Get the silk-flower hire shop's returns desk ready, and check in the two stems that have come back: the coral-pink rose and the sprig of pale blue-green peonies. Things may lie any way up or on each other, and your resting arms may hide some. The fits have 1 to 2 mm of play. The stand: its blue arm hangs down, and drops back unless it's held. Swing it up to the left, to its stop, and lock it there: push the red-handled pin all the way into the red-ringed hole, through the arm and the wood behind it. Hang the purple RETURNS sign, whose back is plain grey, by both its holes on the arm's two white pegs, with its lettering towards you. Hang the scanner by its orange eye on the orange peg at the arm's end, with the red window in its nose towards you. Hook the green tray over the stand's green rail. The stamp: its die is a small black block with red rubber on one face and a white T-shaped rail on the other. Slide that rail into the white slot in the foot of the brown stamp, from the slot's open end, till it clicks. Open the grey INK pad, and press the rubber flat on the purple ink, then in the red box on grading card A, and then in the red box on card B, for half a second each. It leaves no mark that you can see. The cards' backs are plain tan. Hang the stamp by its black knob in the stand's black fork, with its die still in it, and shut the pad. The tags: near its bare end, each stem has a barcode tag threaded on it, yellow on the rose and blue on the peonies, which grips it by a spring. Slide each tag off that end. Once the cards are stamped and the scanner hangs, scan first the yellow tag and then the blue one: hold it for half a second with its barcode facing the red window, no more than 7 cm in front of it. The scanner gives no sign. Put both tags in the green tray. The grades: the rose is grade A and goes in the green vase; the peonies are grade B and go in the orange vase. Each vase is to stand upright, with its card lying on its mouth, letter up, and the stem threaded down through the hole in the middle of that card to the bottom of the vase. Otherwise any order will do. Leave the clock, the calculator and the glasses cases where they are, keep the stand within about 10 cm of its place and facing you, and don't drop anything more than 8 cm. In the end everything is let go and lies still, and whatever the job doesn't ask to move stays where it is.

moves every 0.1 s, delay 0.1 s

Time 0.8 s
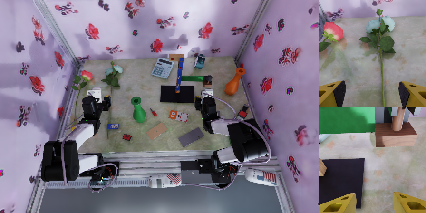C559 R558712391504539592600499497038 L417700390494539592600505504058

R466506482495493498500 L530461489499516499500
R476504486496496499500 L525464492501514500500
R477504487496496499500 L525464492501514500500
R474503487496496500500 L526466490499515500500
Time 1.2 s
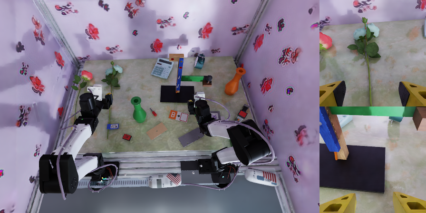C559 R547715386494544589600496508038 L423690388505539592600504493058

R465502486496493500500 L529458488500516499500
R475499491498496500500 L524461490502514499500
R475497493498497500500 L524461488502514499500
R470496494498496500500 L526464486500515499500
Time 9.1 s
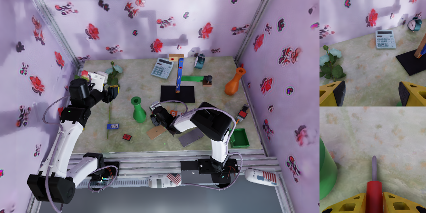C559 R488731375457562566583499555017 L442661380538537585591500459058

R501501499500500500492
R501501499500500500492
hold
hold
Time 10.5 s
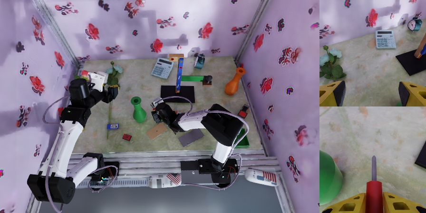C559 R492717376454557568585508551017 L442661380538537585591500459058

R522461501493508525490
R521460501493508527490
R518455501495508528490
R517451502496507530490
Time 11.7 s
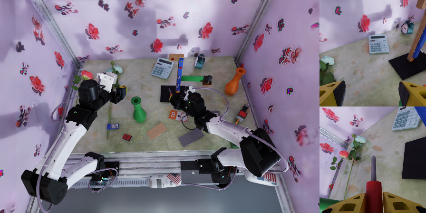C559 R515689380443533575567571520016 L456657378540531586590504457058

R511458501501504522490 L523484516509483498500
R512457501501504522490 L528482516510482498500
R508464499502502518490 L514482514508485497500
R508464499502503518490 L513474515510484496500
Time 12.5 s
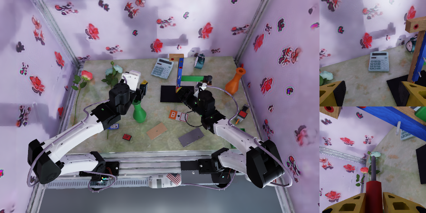C559 R524677382445521581544589507016 L478653382524517595596511474058

R514453500503504522490 L525486515510486496500
R513452500503504522490 L522496515509488495500
R512450499504504521490 L521503515508490495500
R514447500505505522490 L523512516507492496500
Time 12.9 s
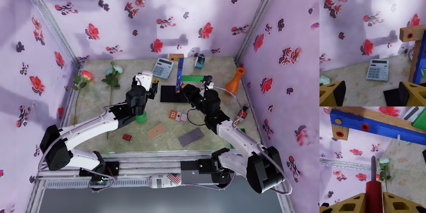C559 R529673383448516584529596500016 L487655385516510598598509483058

R514445500505505521490 L525522515505494497500
R514443500506505521490 L525526514504495497500
R514442500506504520490 L525529513503495497500
R511449499507503516490 L518523510502496499500
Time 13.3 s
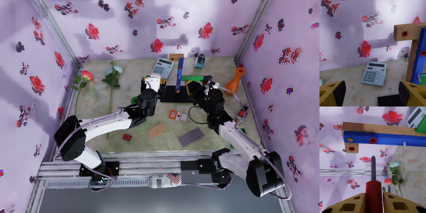C559 R533666384451510587513599496016 L495663389512506599599507487058

R508455498507502513490 L518525510502496499500
R505459497506501511490 L520525511503496498500
R506458497507502510490 L526532513502497498500
R506458497508501509490 L521526511501497499500
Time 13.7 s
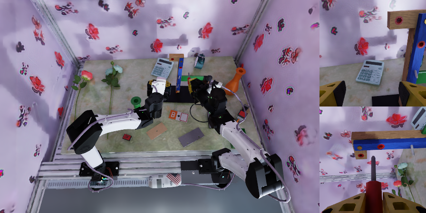C559 R535663384453507588504600494016 L501674391510505599599506489058

R505462496508501507490 L522521511502497497500
R504464496508501505490 L524518512504497495500
R502465495508500504490 L529525514504497495500
R502465495508500504490 L522524511502497498500
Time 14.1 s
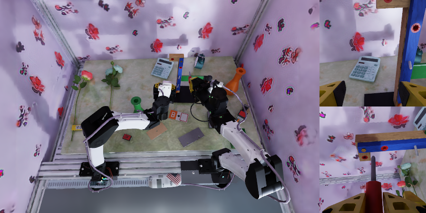C559 R536662384453507588502600494016 L508682394509503600599504491058

R502465495508500504490 L521525511501497499500
R502471496507500503490 L522523511502497497500
R501484498504500502490 L528530513502497497500
R501496500 L522530510
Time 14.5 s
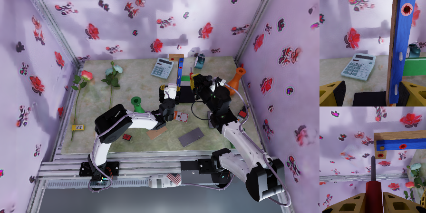C559 R536653383453499588499600501016 L515689397508501600600502492058

L519529509501498500500
L517523509501497499500
L518521509501497498500
L516524507
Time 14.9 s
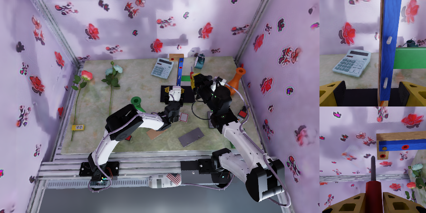C559 R536653383454499589498600501016 L520696399506500600600500494058

L513524506
L510521506
L509519505
L509518505500498501500
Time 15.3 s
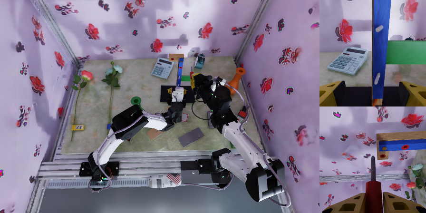C559 R536653383454499589498600501016 L523699400506499600600499494058

L509519505
L509520504
L508520504
L507517504
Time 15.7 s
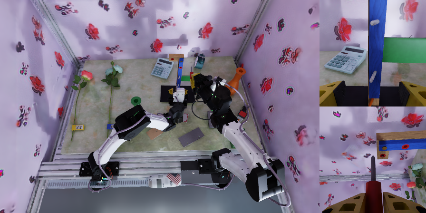C559 R536653383453498588498600501016 L525701400505498600600498495058

L506515503
L504515503499499503500
L504514502499499503500
L504515502499499503500
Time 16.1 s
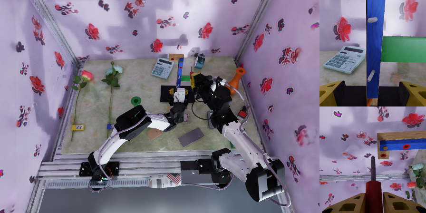C559 R536653383453498588498600501016 L525702401505498600600497495058

R499502501 L503514502499499503500
R499502501 L501509501499500503500
R500502501 L501502501
L500499500
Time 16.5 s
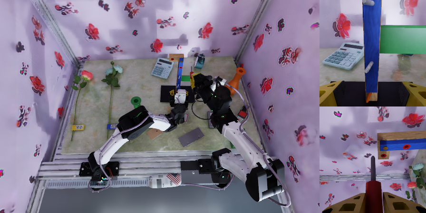C559 R536653383453498588498600501016 L526706401504499600600500496058

hold
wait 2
L500499505
L501499509
L501499517
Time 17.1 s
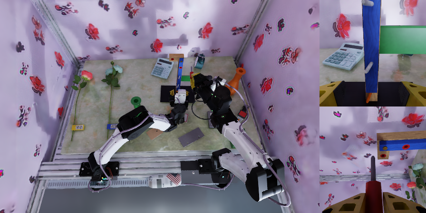C559 R536653383453498588498600501016 L526705401504498600600499496058

L501502522
L499509524498500503500
L497513523498500504500
L499514519497501505500
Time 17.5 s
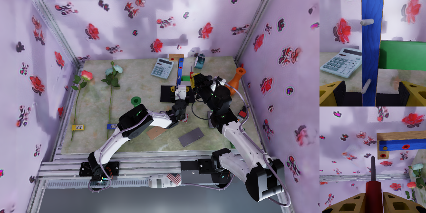C559 R536653383453498588498600501016 L526702407502497600600496498058

L501513515497502504500
L502511513498503504500
L501511511498503503500
L499511510498503503500
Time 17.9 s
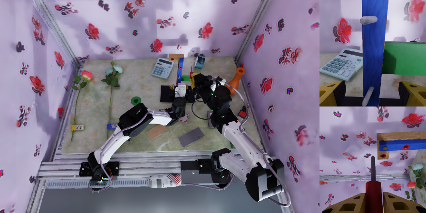C559 R536653383453498588498600501016 L526702410502497600600497498058

L497511510498502503500
L497510509498502503500
L496510507498502503500
L498510506498502503500
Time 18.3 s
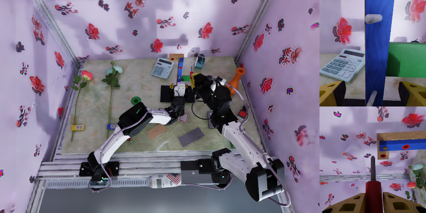C559 R536653383453498588498600501016 L525703412502497600600497498058

L499510504498502503500
L499510504498502503500
L499510504498502503500
L499510504498502503470
L499510503498502503470
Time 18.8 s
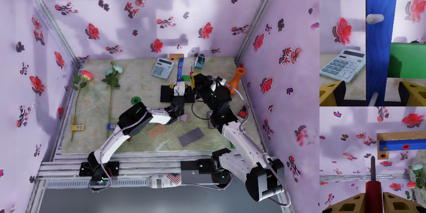C559 R536653383453498588498600501016 L525703412502497600600498497043

L499509502498501503485
L499509500
L500507499
L499506499
